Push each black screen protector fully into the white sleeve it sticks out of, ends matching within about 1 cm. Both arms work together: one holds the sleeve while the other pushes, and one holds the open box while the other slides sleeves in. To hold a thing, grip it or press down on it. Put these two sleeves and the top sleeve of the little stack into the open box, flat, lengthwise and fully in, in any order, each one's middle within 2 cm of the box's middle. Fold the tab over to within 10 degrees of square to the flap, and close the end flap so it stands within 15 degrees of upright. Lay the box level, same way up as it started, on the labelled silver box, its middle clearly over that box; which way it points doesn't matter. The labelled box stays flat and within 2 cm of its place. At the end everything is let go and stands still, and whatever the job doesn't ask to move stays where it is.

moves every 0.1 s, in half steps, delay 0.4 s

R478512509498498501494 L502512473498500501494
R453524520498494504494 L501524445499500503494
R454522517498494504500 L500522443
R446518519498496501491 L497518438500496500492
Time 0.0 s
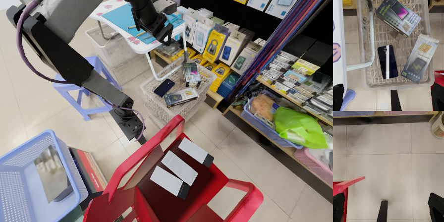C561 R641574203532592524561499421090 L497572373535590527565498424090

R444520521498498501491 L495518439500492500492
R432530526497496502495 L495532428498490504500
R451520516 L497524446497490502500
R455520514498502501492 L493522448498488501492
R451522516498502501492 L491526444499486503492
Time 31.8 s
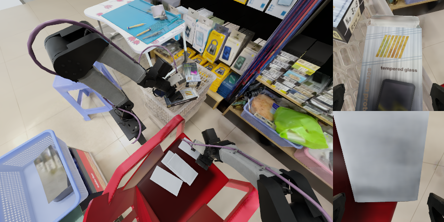C561 R554689278506600500562497578088 L520635353569571513532486406088

R503500493 L517490497507510481500
R501500494 L518486498506510482500
R501500494 L517478497507510484500
L517472497507510484500
L516470495507508484500
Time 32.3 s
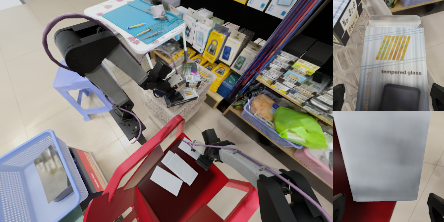C561 R555689277507600500561496579088 L521638354572569512529486405088

L513472494506508487500
L513474494506506487500
L512476493504506488500
L510476494504506488500
L508480495504506491500
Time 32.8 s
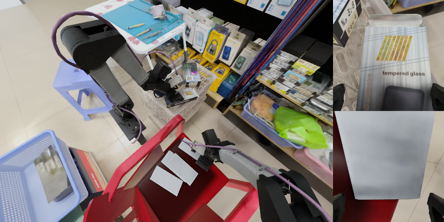C561 R555689276508600498561497579088 L521639355573567512528486405088

L507486496503504493500
L503494498
hold
hold
hold
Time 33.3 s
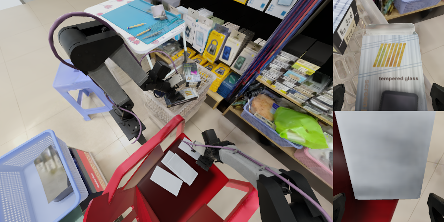C561 R555689276508600498561497579088 L523636354577563511524487404088

R504506502 L499512498498498501500
R507512503499502498500 L497520495496498500500
R507516503 L499528494
R507520503 L500534496494498501500
R506516506 L503522498
R505512508 L506516499
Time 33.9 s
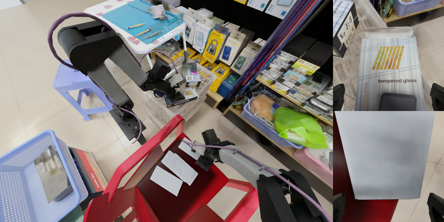C561 R555689276508600498561497579088 L523636354578562511524487404088

R504508514 L506514499
R504510514 L505520497
R504512514502500499500 L502524496
R504512514 L503522498
R502512515 L504520500
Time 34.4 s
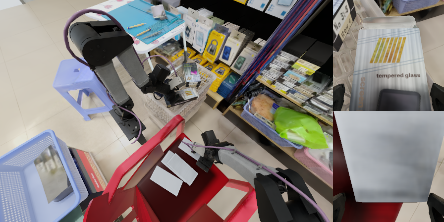C561 R555691275508600496561498579088 L523640353577562510524486404088

R504510514 L503516501
R505510511 L501510502
R505510511503502501495 L501508502497496499495
R505510511503502501495 L498508501497496502495
R505510511503502501492 L497510499495496503492
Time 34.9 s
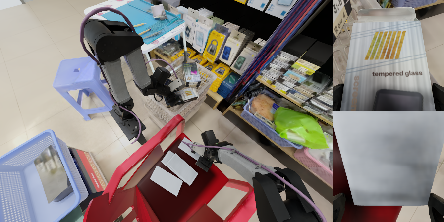C561 R555692275508600496561498579088 L523643352578562509523485404088

R506510513503502501492 L497512499495496503492
R503508512504500500492 L497512499496496505492
R502508511504500500492 L497510499498498504492
R502508511504500500492 L494510499498498504495
R504508510504500500495 L494510499498498504495
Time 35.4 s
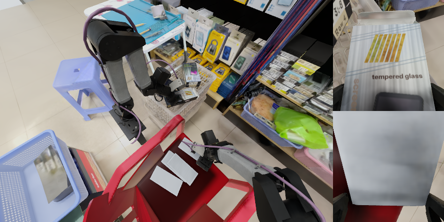C561 R555692275508600495561499579080 L524643353579561510523486404082

R502508511503500498495 L494510499498498504506
R503508508503500498506 L494510499
R503508508 L494510499
R501508506 L493510497
R501508506 L493508497
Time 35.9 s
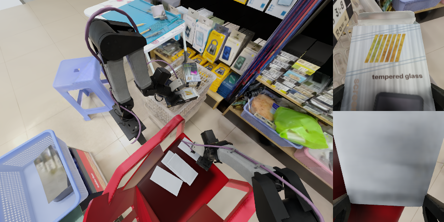C561 R555692274507600494561500580075 L524643353579561511524485404080

R501508506 L495508496
R504508507 L495508496
R504508507 L495508496
R504508507 L493508497
R501508506 L495508496
R501508506 L495508496
R501508506 L495508496
R504508507 L495508496
R504508507 L495508496
R503486505 L495482496
R503464505 L495454496
R505432490504502500500 L495426496
R508400476504504500500 L504402500501504497500
R511368465504506500500 L519394481502520496500
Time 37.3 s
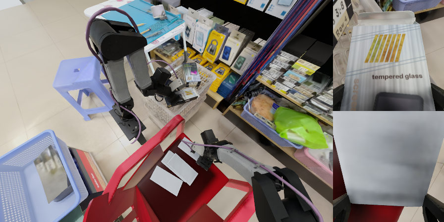C561 R555692275507600494560500580075 L524643353579561511525485404080

R507344470506510501500 L532392464504532495500
R505346471507510503500 L538406448506544494500
R508362460501510502500 L537420442506548491500
R508390453497510502500 L532436449506544491500
R510398444493510500500 L534442453508546486500
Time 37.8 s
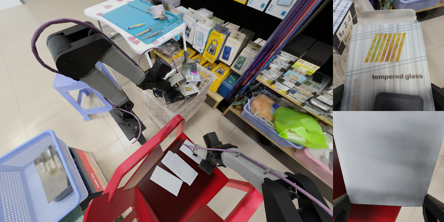C561 R557685270509599495561498579075 L523631352576565509525485404080

R510396440493510500500 L541440456512548481500
R510398444494510501500 L545440462512544478500
R508390445497510502500 L548446460511546476500
R509388443497510502500 L548448460511548476500
R510398440494510501500 L548448463510544475500
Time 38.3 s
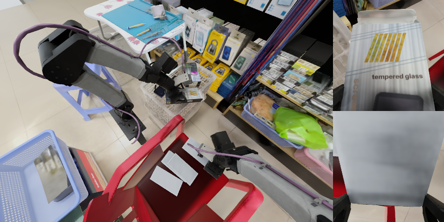C561 R558665265509600498564496577075 L526625340572569489501484401080

R510396437494510501500 L549448462511546472500
R511396434492510503500 L550448459511548472500
R511404432491510501500 L548448463509544473500
R511400432491510501500 L548448460509546473500
R511400427491510501500 L547450459506548472500
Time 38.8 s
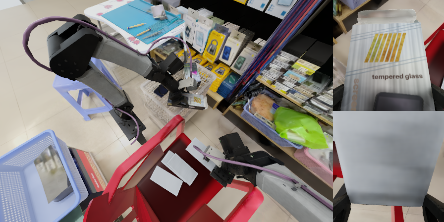C561 R559650260508600500566495575075 L529625333567570475481484403080

R512406429491508501500 L544452461506546472500
R513402426492508503500 L543452459505546474500
R513398426492510503500 L543452456505548474500
R510404430494510501500 L543452459503544475500
R511398432494514501500 L543454456503546475500
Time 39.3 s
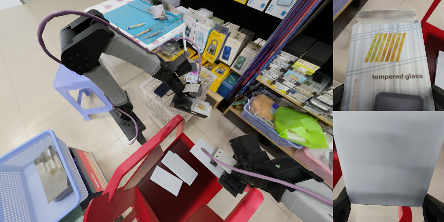C561 R561636254508600499569495572075 L533625325560570461458487410080

R511392434495518503500 L541458453501548476500
R510400440495518503500 L539458457501544476500
R508412448495528503500 L540458451500548477500
R508428453495538503500 L539458445500552477500
R504446462495546503500 L545460439498558478500
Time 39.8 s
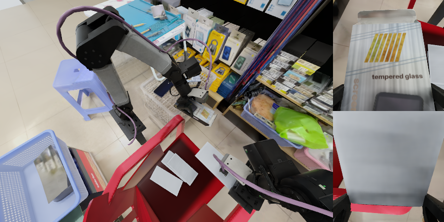C561 R562623246509600497572496570075 L537625318550570450438489422080

R504454469496548505500 L542462436498560478500
R502460477496550505500 L537464434496560479500
R499464484499550506500 L532464435496560482500
R498470482496540505500 L522462453493544481500
R497488480496534505500 L518464458492540484500
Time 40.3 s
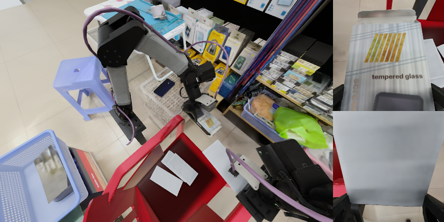C561 R563613243508600495582496557075 L542626308535572439418492443080

R497498480494530506500 L515464460490536485500
R497502480494526506500 L523464465490532485500
R498510478494520506500 L518464472489522486500
R497512476493516504500 L509464480487514487500
R497512476495512503500 L510464489487508487500
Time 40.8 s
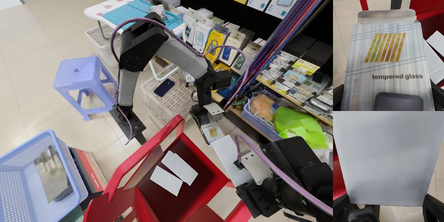C561 R564611244507600495593496537075 L545626300517573434405494469080

R498504478496508505500 L515464490486506485500
R498504478496508505500 L518464491486504485500
R498504478496508505500 L520464490486504485500
R497508476496508505500 L518466491487502487500
R497506476496506505500 L514474492491502489500
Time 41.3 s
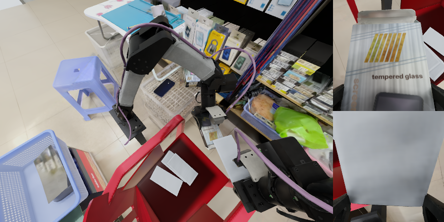C561 R564615245506600494596496528075 L545626297510574433402494479080

R497500476496506505500 L507484496494500494500
R496494479496504505500 L506488499
R497492476495504503500 L506492501
R499492475493504504500 L507494503
R497492473493504504500 L504494502
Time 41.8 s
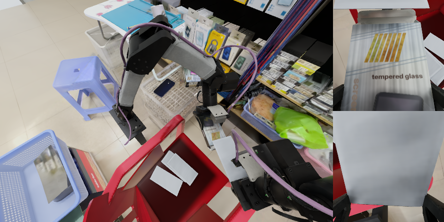C561 R564617245506600494596496526075 L547623296511570429402497482080

R499492475495504503500 L502496503
R501490478 L502496503
R500486486 L501496502
R500486496 L499496503
R499490498 L499496503
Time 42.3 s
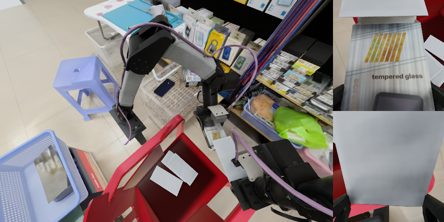C561 R563618244505600493597497525075 L548622295512569428402498482080

L499496503
hold
hold
hold
hold
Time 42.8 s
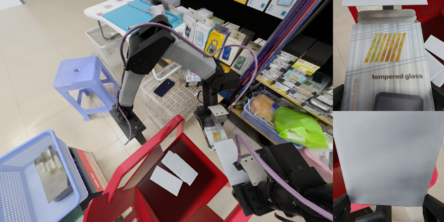C561 R563617241504600492597498524075 L548622295513569428402499482080

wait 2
R502512496498500501500
R503522493497500499500
R503538486
R503546486497500499500
R504550488
R502548492
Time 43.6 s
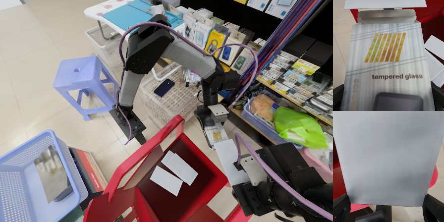C561 R563617241504600491597498524075 L548621295513569428402499481080

R501548494503500501500
R502546496
R499532503
R499504513
R495476522
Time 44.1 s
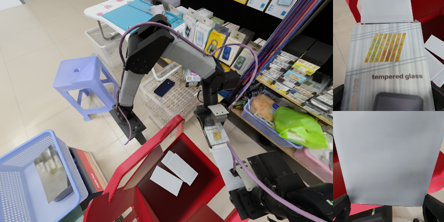C561 R564627236505599487597499524075 L548621295513569429402499481080

R495458526
R494448528
R497464514
R501484502
R503498493494500499500
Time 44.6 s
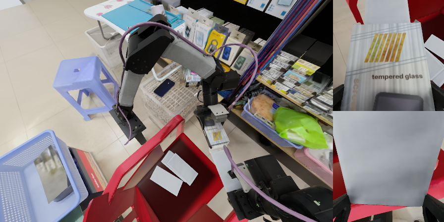C561 R564630236505599488597499524075 L548622296513569429402499481080

hold
hold
hold
hold
hold
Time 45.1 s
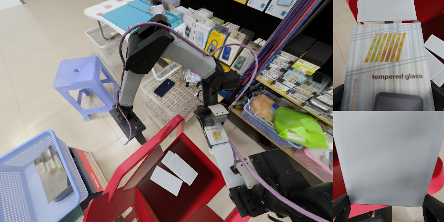C561 R564624239504599490597498524075 L548622296513569429402499481080

R499500503
R499502503
R500504500
R500504500
hold
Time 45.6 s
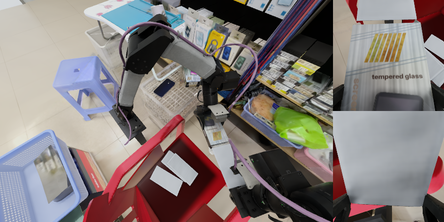C561 R564624238504599490597498524075 L548622296513569429402499481080

hold
hold
hold
R500504507
R497506514
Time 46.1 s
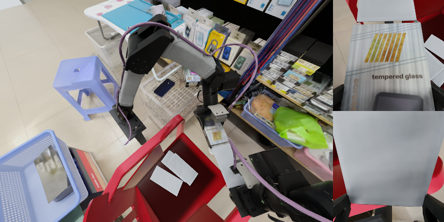C561 R564624239504599489597498524075 L548622296513569429402499481080

R495506522
R495502529
R489500547
R487498562
R485500573
R483502574
R485502573
R485502571
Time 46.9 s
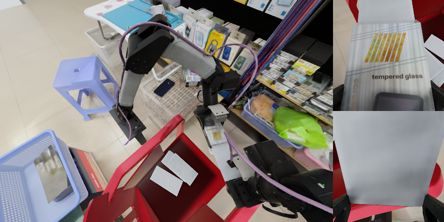C561 R563625244504599489597498524075 L548622296513569429402499481080

R492502543
R492502533
R494500528493500497500
R493500538
R495504526
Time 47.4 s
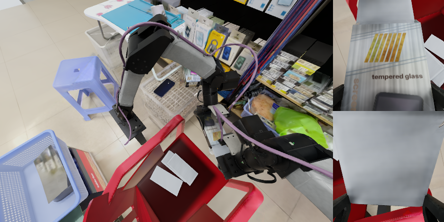C561 R559625262504600491597499524075 L548622296513569429402499481080

R498506515
R499504510
R498502515
R497502514
R499504513
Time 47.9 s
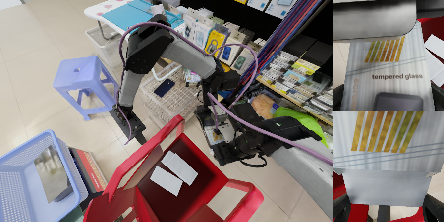C561 R557626270504599490597499524075 L548622296513569429402499481080

R499504513
R499504513
R500504507
R501504502
R502504496
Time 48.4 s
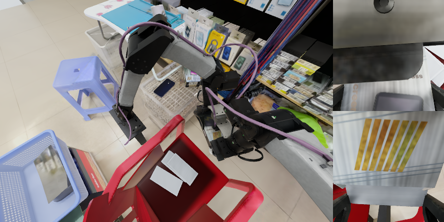C561 R556625274503599489597499524075 L548622296513569429402499481080

R502504496
R502506496
R502504496
R502504496
R502504496
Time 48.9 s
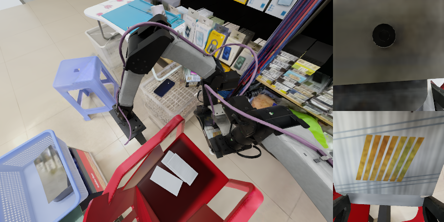C561 R555625276503599489597499524075 L548622296513569429402499481080

R502506496
R502504496
R502504499
R502504499
R502504499
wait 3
R501498502500500500514
R503498501500500500514
R500498500501500502510
R497498502
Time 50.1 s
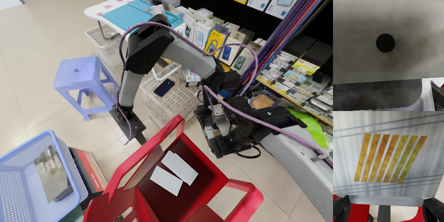C561 R556626275504599488597499524075 L548622296513569429402499481080

R496498500
R496498500
R502494473
R510492444
R492492427504490502495
R468482437512480504495 L504498500
R463488460513478506492 L504496500
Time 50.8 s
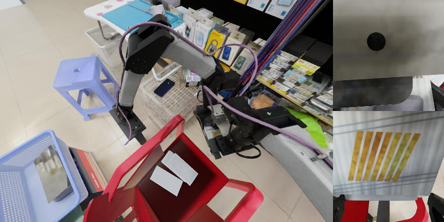C561 R557628274506599487597498524088 L547622296513569429402498481080

R441506473513470506492 L504498500
R433514480513464506492 L506498501
R432516481513464506492 L506498501
R428518479513462506492 L506498501
R428518479513462506492 L506498501
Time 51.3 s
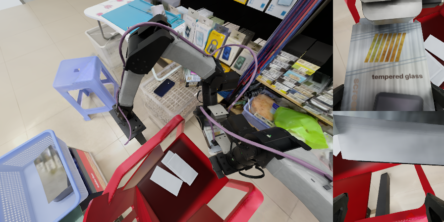C561 R555630260507598484595498530080 L547622295512569429402498481080

R430522475510462505492 L504498500
R432530479511462507492 L503498501
R434536482511464507492
R437546483511464507492
R453532492510472505492
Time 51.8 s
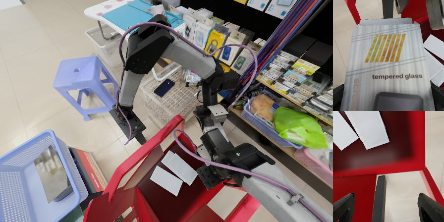C561 R541639253510599487586498551064 L547622295513569429402499481080

R458544493508474505492
R460560492507476503492
R456578483504472502492
R463562483503476501492
R465560489504478502492
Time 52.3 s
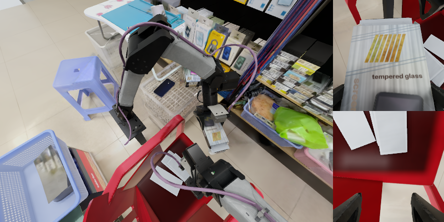C561 R531645249509599493576498565051 L547622295513569429402499481080

R464562494505478504492
R461578491505476504492
R471564487503480501492
R471566487504478502492
R467564492505478504492
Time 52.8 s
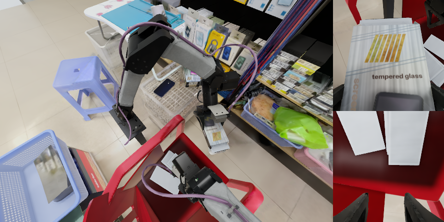C561 R525657246509599494567498574036 L548622295513569429402499481080

R466572491505478504492
R474560488503482501492
R481552493503484501492
R486542500504488502492
R489542502504488502493
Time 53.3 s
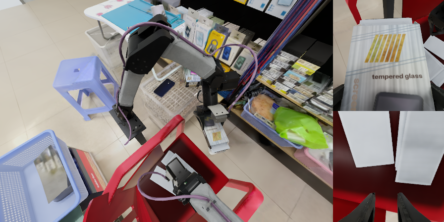C561 R519670243509600496559498581022 L548622295513569429402499481080

R491538501504490502495
R491532501503490501495
R491526501503492501495
R492524498501492502500
R493522500501492502500
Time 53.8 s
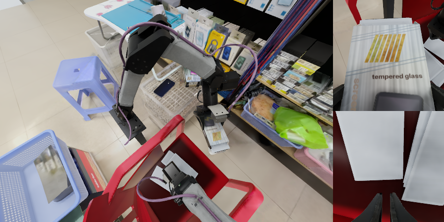C561 R517680242509600497554498584007 L548622295513569429402499481080

R491522501503492501500
R492522503503492501500
R491518501501492502506
R490510504502494503500
R489504505502494503500
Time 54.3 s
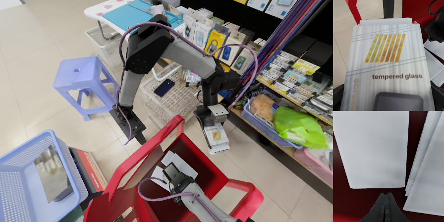C561 R517684241509600497553498585000 L548622295513569429402499481080

R489502505504494502500
R492502503503494501500
R492502503501494502500
R493502500
R494502501
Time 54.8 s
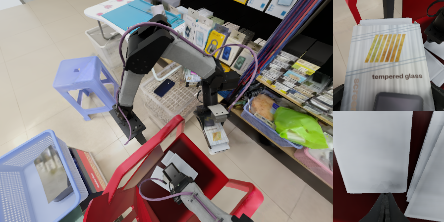C561 R517686241509600497552498585000 L548622295513569429402499481080

R496502500
hold
hold
hold
hold
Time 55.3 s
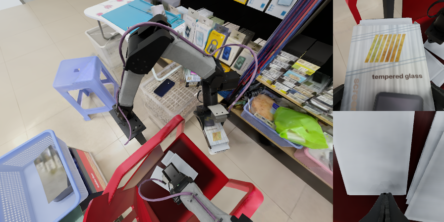C561 R516686242509600498550497587000 L548622295513569429402499481080

R503516501499502498500
R503530501498504497500
R504536500497504495500
R505532497495504496500
R503514501
R503512498
R502512492
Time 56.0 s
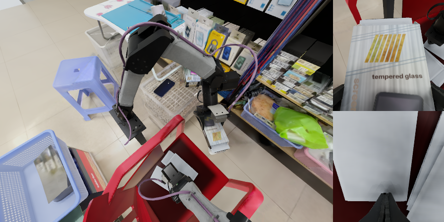C561 R516689242509600498549498587000 L548622295513569429402499481080

R498512485
R493512481
R490512473
R489512467
R490512461
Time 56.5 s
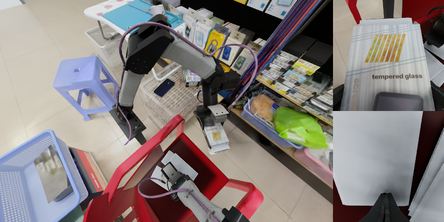C561 R516691242511599496549498587000 L548622295513569429402499481080

R488512458
R485510450495502503500
R486512452493502504500
R491512456490502504500
R499494461490502506529
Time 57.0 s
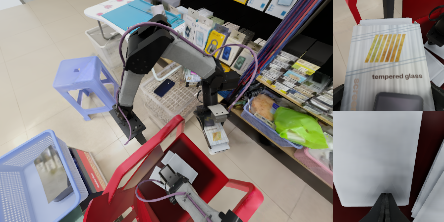C561 R515691241513599500550494587000 L548622295513569429402499481080

R504476462492502505529
R508478460494502509540
R507484465497502511540
R501484483500502512540
R494484494501502509531
